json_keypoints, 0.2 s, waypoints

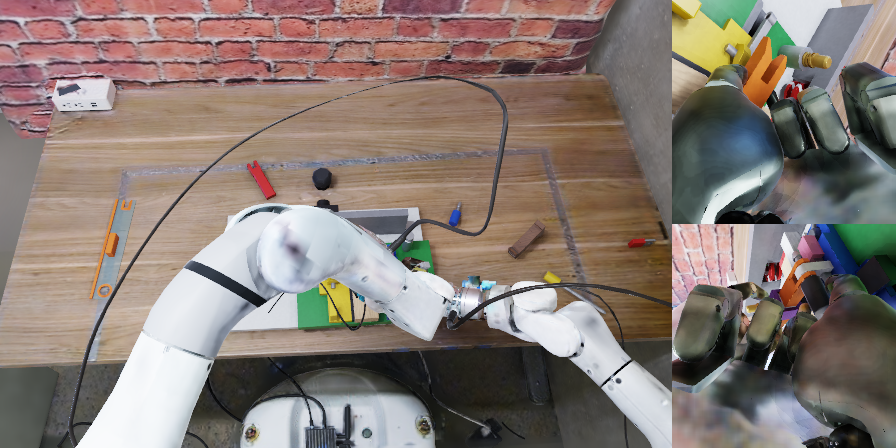R 433 -121 89, 50 24 -83, 0 -96 -28, 26, tips 41 -142 239, 43 -177 239, 32 -140 150, 53 -143 142, 67 -149 120. L 462 -17 99, 1 41 -91, 100 5 3, 26, tips -6 149 237, -7 190 237, 4 149 142, 22 154 132, 41 162 118. Camera 0 22 1123, 48 -2 -88, -5 -100 0
{"right": {"points": [372.7, -149.2, 189.3, 432.8, -98.5, 95.8, 432.7, -143.1, 83.0], "thumb": [41.5, -141.9, 239.2], "index": [43.0, -177.4, 239.1], "middle": [31.6, -140.3, 150.0], "ring": [53.2, -143.4, 142.3], "little": [67.0, -149.2, 119.7]}, "left": {"points": [460.7, -66.0, 208.1, 485.0, -15.4, 99.6, 438.8, -17.7, 98.0], "thumb": [-5.8, 148.9, 236.6], "index": [-7.3, 189.7, 237.0], "middle": [4.1, 149.1, 142.0], "ring": [22.1, 153.6, 132.4], "little": [40.8, 162.1, 118.0]}}

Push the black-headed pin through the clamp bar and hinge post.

{"right": {"points": [372.9, -149.5, 189.3, 432.7, -97.1, 96.1, 432.9, -144.5, 82.6], "thumb": [41.6, -142.5, 238.9], "index": [43.1, -176.9, 238.9]}, "left": {"points": [460.2, -61.3, 206.1, 471.9, -16.1, 95.1, 451.9, -17.0, 94.4], "thumb": [-6.3, 147.5, 237.2], "index": [-6.9, 188.1, 236.6], "ring": [22.1, 153.5, 132.5]}}
